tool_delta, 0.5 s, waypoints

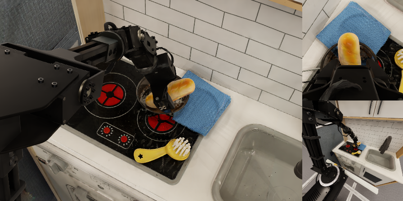R 27 561 398, 36 93 6, 9 3 -100, 49. Camera 598, 0 83 56, 100 0 0

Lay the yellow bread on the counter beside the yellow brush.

R502500500500501500471
